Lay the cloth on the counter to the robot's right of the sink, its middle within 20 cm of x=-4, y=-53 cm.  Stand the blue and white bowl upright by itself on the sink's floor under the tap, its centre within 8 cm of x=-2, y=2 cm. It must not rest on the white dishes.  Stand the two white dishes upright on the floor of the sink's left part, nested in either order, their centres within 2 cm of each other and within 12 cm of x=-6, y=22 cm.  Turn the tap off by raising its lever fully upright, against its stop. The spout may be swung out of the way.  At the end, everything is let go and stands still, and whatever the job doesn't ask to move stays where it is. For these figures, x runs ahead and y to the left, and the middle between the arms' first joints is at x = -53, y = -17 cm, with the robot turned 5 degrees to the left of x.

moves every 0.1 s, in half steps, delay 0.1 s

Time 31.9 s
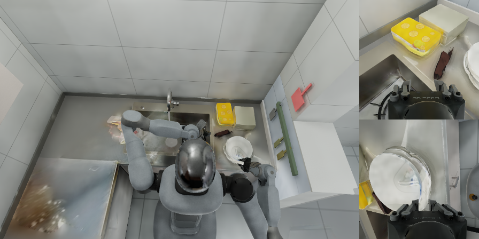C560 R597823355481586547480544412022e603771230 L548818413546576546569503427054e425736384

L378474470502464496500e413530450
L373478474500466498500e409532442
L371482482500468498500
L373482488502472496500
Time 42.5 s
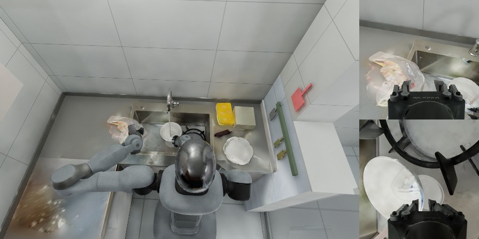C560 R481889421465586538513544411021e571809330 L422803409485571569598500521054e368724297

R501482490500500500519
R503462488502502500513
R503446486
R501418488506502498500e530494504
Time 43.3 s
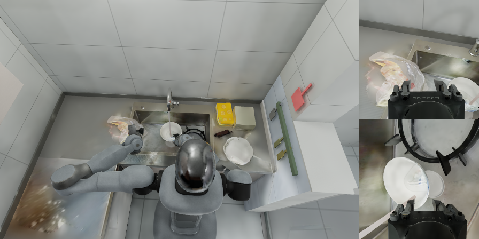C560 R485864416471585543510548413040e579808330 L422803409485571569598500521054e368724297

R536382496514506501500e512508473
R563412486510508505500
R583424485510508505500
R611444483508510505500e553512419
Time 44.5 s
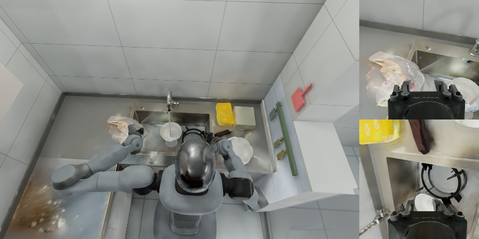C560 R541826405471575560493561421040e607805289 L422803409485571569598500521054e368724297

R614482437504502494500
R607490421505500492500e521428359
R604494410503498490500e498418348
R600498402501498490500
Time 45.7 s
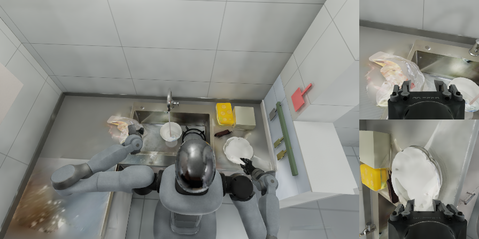C560 R602823355482574565507567426040e593758219 L422803409485571569598500521054e368724297

R531536480497510486500e493476490
R511530489497506492500
R502518496498504496500
R502508500
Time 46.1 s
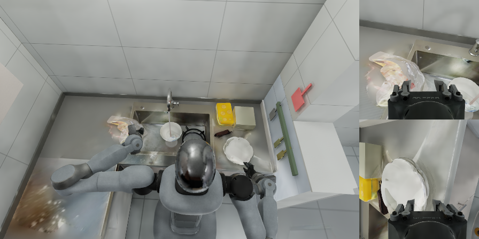C560 R608829351492577564508564424040e590755217 L422803409485571569598500521054e368724297

hold
hold
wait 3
R499512512
R496524526
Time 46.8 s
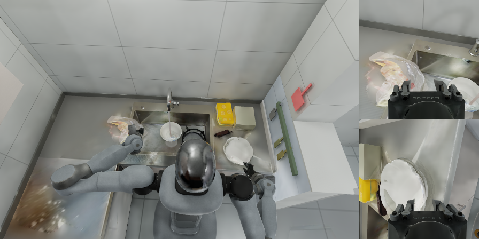C560 R608830352493577564508564424040e590757218 L422803409485571569598500521054e368724297

R494538534
R494546538
R496544534
R496538530
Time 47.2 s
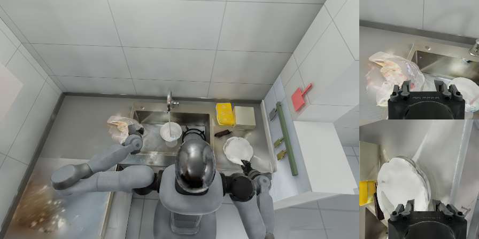C560 R607837359493576564508565424040e594764222 L422803409485571569598500521054e368724297

R499526518
R499516510
R502510504
R502504502
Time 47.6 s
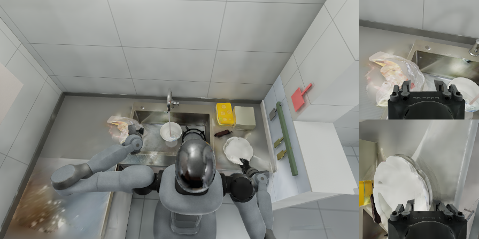C560 R606842362493576564508565424040e597769226 L422803409485571569598500521054e368724297

hold
hold
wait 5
R500500500500500500460
R500500500500500500460
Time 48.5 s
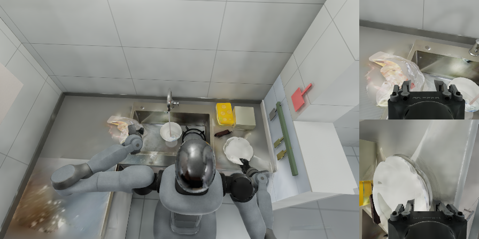C560 R606842363493577564508564424034e597769226 L422803409485571569598500521054e368724297

R500500500500500500473
R500500500500500500487
R500500500500500500487
R500500500500500500487
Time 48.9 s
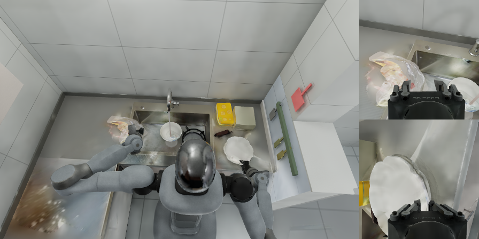C560 R606842363493577564508564424014e597769226 L422803409485571569598500521054e368724297

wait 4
R500484500
R500468500
R500452502
R498446502
R497448512
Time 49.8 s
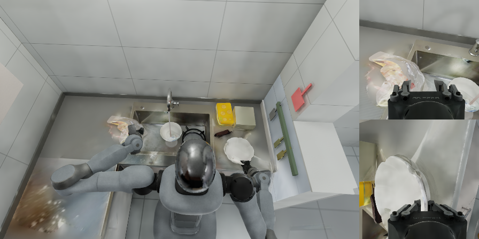C560 R607838361493578562507562422014e598767225 L422803409485571569598500521054e368724297

R495458514506498498490
R497476510
R495482510
R495486510
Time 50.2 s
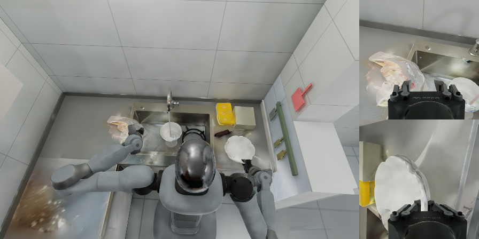C560 R607833361493578562508563422014e598766225 L422803409485571569598500521054e368724297

R495486510
R495486510
R495486510
R495490508
R498494504
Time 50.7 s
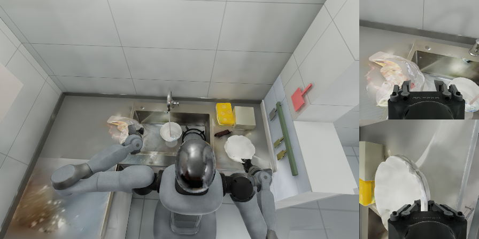C560 R606832362493577563508564423014e598766225 L422803409485571569598500521054e368724297

R500496502
hold
hold
hold
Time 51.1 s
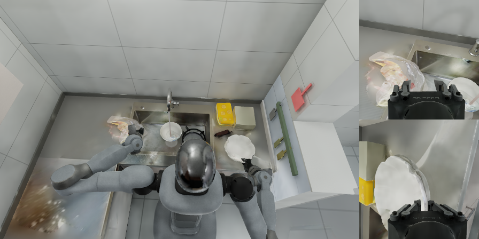C560 R606831362493577564508564424014e599766225 L422803409485571569598500521054e368724297

R481494509500496500490
R463490516500490500490
R436484528502482500490
R424480533502478500490
R405476540500474500490
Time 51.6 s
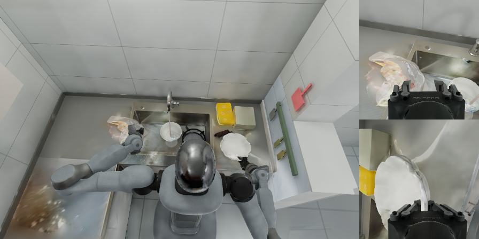C560 R598829366488577563515564425014e603767228 L422803409485571569598500521054e368724297

R395474545500470500490
R389478547502470502490
R389486545502472500490
R391500541500474500490
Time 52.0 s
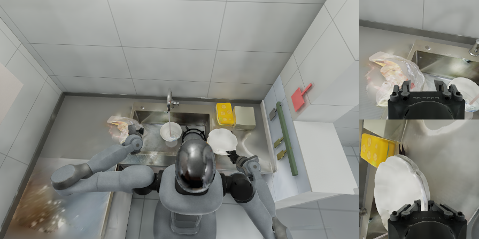C560 R577825375476577559529564429014e615774242 L422803409485571569598500521054e368724297

R387506541502474500490
R391514541502476500490
R393520541500478500490
R393522541500478500490
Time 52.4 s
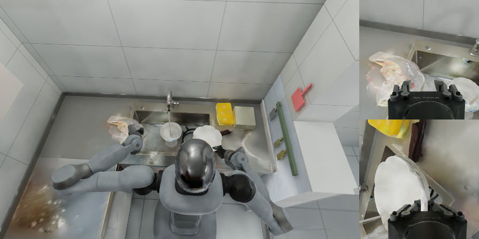C560 R554827382465577554541564435014e622784262 L422803409485571569598500521054e368724297

R389520543500478500490
R387520543500478500490
R387520543502478500490
R389520543500480500490
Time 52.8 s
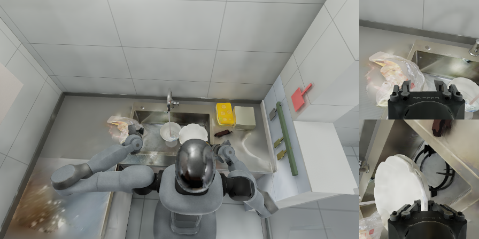C560 R532832390458577548551564443014e614799283 L422803409485571569598500521054e368724297

R389522541500480502490
R387520543500478502490
R387522541500478500490
R389522541500478500490e440516592
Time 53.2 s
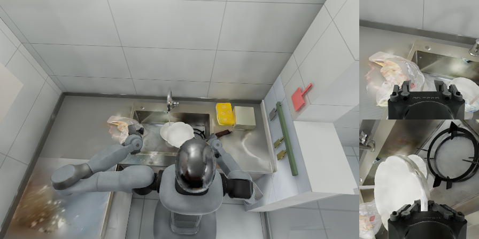C560 R509836398450577541559564451014e601808300 L422803409485571569598500521054e368724297

R389524537500478500490e446508593
R400538536500474500490
R406550532500472500490
R424570525498470498490
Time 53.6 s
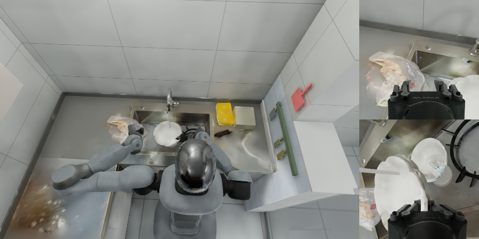C560 R488842406443576532566565463014e591809317 L422803409485571569598500521054e368724297

R434580522498468498490e485476581
R447590515498472498490e493474574
R461596512500476496490
R468598502498484496490
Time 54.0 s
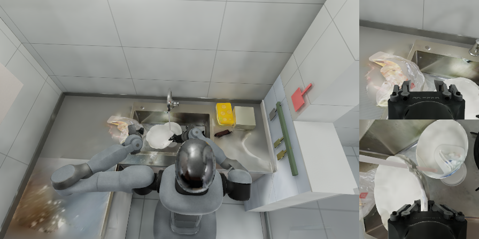C560 R475858409438576519573565478014e586806331 L422803409485571569598500521054e368724297

R466590494498490498490e480488535
R464576492e486488533
R470568494
R468556494
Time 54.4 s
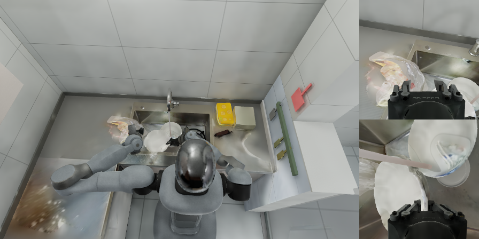C560 R469876408437577515575564483014e582804336 L422803409485571569598500521054e368724297

R464548494
R460538495e476486533
R462534496e477482539
R472532504
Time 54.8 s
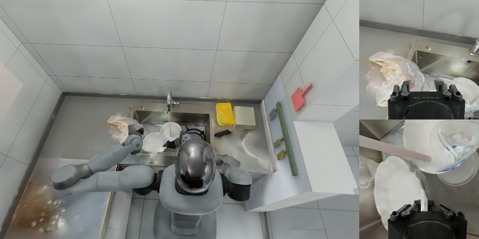C560 R462885407437576514574565482014e577804339 L422803409485571569598500521054e368724297

R470526504
R470520502
R476518502e478486525
R486516505e488484527
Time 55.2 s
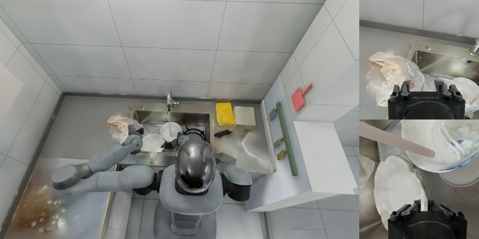C560 R457890407437576514574565482013e571803343 L422803409485571569598500521054e368724297

R494516504
R498512502
R500512500
R502512500
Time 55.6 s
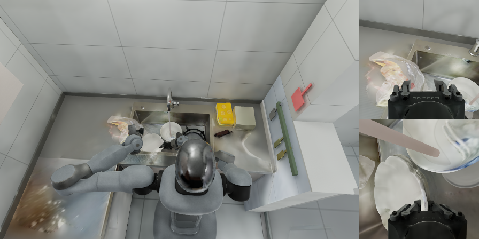C560 R455891408436576514574565483013e570801346 L422803409485571569598500521054e368724297

R504510498e499492512
R506510498e501492512
R508510499
R508510499
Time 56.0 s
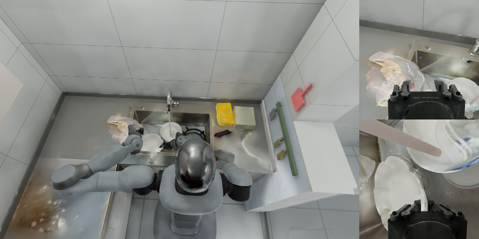C560 R454891408436576515574565483013e570800347 L422803409485571569598500521054e368724297

R508510499
R506510498
R506508498
R506506498
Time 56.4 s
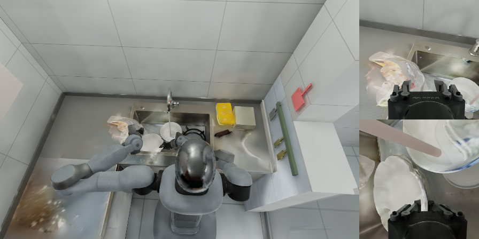C560 R454892408437576515574565483013e569800347 L422803409485571569598500521054e368724297

R504504498
R504504500
R504502500
hold
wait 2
